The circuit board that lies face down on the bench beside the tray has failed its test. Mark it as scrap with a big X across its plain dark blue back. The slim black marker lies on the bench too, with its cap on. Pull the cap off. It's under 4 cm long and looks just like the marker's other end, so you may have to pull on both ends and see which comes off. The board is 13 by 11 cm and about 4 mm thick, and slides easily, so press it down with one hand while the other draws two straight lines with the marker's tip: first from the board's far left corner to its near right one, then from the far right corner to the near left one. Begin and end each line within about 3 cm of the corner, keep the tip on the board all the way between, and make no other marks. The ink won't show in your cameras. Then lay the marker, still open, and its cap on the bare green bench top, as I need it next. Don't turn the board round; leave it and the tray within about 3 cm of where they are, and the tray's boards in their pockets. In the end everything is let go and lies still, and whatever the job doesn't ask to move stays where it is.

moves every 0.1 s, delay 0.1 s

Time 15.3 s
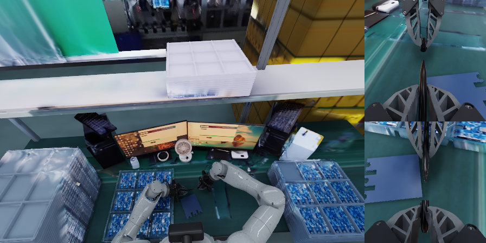C547 R519794363448584489479500598010e599711315 L498794358578561518522500403009e411765277

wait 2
R508513504500500502491 L498500499505506503492
R515525509499500504491 L496501499510511507492
R518530508498501504491 L495501500513512508492
R513526506498500504491 L496500498513513508492
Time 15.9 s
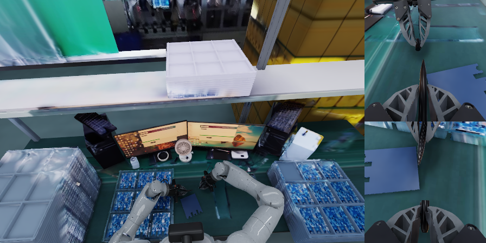C547 R523799366444582489479499598010e599713315 L497794358576563516513511401009e409763279

R508522503 L496501497512513508492
R504519502 L496500499513513508492
R500515500 L496501499513512508492
R499513500 L496500498513512508492
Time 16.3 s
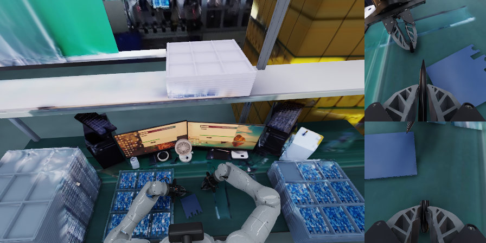C547 R527807368442581488479500598010e597717316 L495795357571569515492529405009e405759282

R499508499 L496500497512513508492
R499504499 L496500498512513508492
R498501500500500500504 L496500499513513508492
R498501500 L496501498513513508492
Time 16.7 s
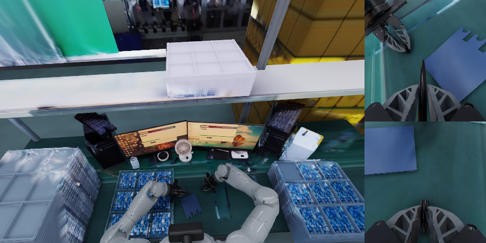C547 R527810368442581488479500598010e596718316 L493795356565574516472543414009e402756284

R498501500500500500514 L495501498513513508492
R498500500500500500507 L495500498513513508492
R499500500500500500508 L496500498513512507492
L496500498512512507492
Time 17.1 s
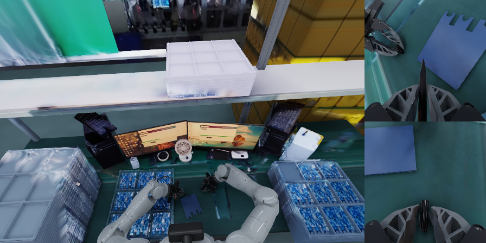C547 R527810368442581488479500598019e596718316 L491795355560578518452553430009e400753285

R499493500 L496500498512513508492
R499485500 L496500499513513508492
R498481496500499501500e508498493 L496500498513513508492
R496481493500499502500e509499491 L496500498513513507492
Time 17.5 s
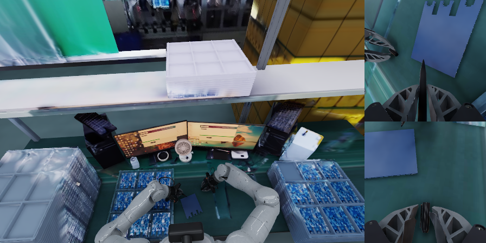C547 R526807367443581487478500598021e597718315 L488796355554581522434557451009e397751285

R489490481499498505493 L497500498513513507492
R485497472498497507493 L496501498512512508492e497498497
R483502466498496507491 L496500497512512508492
R484502467498497507494 L495501497512512507492
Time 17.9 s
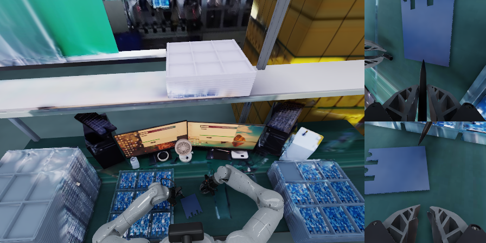C547 R522804359438577484475500597014e600718312 L486796355549583528421556475009e395749284

R490501478498498504500 L497501497507508504492
R493501482499498503500 L498502497505507503492
R492501482499498504500 L498502498507507504492
R492502480498498504500 L498502498507507504492
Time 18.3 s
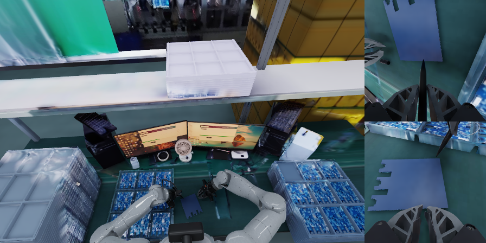C547 R517804351433572481472500596009e602719309 L485796354547582532415552491009e394747283

R495501486499499503500 L500502497504505503492
R496503490499499502492e502507494 L499502498506506504492
R497505492499499502492e501507495 L499502499508508504492
R496505493 L500503498506507504492
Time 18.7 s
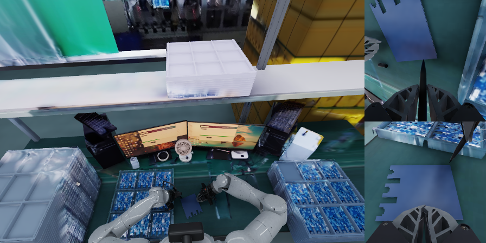C547 R515805345431569478470500595001e603721308 L484796354545582536412547504009e392746282

R498503496 L500503498504505503492
R499504496 L501503498502503501492
R499505498 L500505499
R499506498 L500507499501501501492
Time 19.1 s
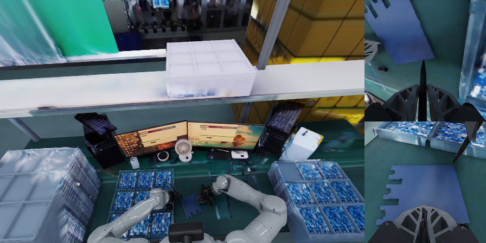C547 R514807344430568478470500595000e603722307 L484797354545581537411544511009e392746281

R500506500 L500507500
R501505500 L501505499
R500503500 L501503499
L501502499
